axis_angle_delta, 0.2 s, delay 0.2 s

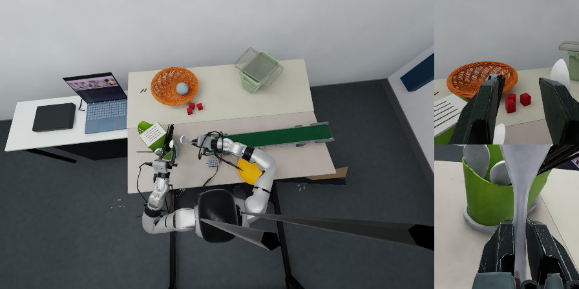R 332 90 179, 29 89 -34, 95 -23 20, 9. L 294 186 264, 96 -26 12, -25 -97 -2, 33. Camera 53 -4 987, 30 -2 -95, -12 -99 -1

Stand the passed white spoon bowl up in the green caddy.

right position: 1.1 2.6 2.3; rotation: 0.92 -0.39 -0.04 6.5; gripper: 0.0
left position: 0.0 -1.1 0.8; rotation: -0.72 -0.47 -0.51 2.5; gripper: 3.4
